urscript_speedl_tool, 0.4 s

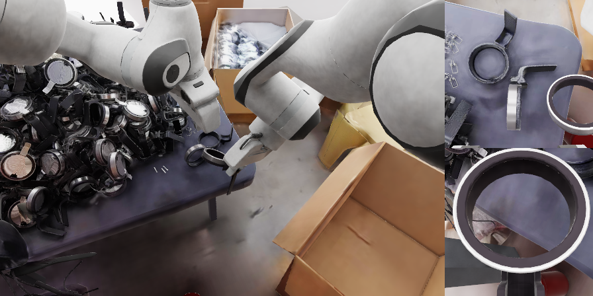R 25 602 409, -61 71 -35, 43 67 61, 20. L -79 503 497, 3 100 0, 57 -2 -82, 45. Camera 696, -1 78 62, 100 1 0

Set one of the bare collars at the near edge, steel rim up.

speedl(in_tool([-0.003, -0.038, 0.073, -0.69, 0.01, 0.07]), a=5) # right
rq_move(209) # right
speedl(in_tool([-0.002, 0.002, 0.002, 0.01, 0.01, 0.00]), a=5) # left
rq_move(109) # left
